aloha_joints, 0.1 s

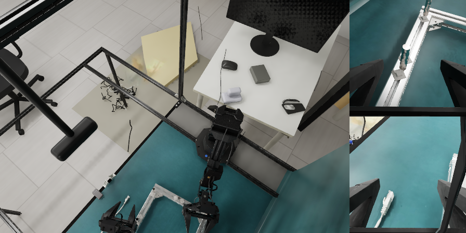R joints 19 10 51 -6 -42 -2, -155 -44 115, -36 87 -33, 91 41 8, 62. L joints 18 5 53 -8 -40 -4, 152 57 132, 37 -87 -32, -89 -43 13, 61. Camera 95 -17 1220, -28 37 -89, 80 60 0
[0.319, 0.087, 0.932, -0.135, -0.694, -0.067, 0.99, 0.325, 0.176, 0.883, -0.110, -0.732, -0.037, 1.00]

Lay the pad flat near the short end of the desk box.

[0.431, -0.225, 1.008, -0.149, -0.440, -0.048, 0.99, 0.325, 0.176, 0.883, -0.110, -0.732, -0.037, 1.00]
